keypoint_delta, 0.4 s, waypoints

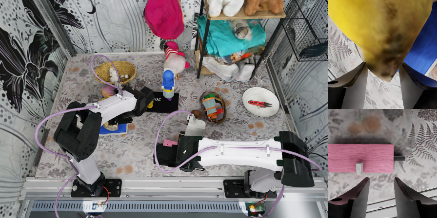R 70 736 244, 15 76 63, 97 1 -25, 34. L -249 779 392, -69 67 28, 72 58 38, 41. Camera 852, -3 86 50, 100 3 0

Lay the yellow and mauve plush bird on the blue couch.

R500500500496500501504500499 L501502500521516509484488490
